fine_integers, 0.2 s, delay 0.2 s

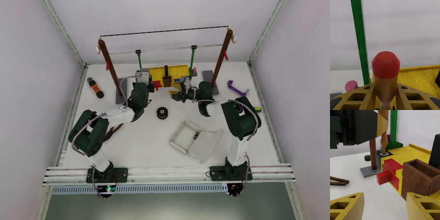R 404 -26 164, 41 91 -6, 91 -41 -1, 41. L 453 111 218, 99 -5 -10, -5 -100 -1, 19. Camera -172 10 950, 50 0 -87, -1 -100 -1
40435,-2630,16450,-15676,-10075,-14658,4081,45261,11122,21815,23066,-653,20860,1894

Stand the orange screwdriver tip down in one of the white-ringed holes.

40433,-2634,16459,-15666,-10090,-14636,4096,45261,11008,20585,22961,-525,20846,0
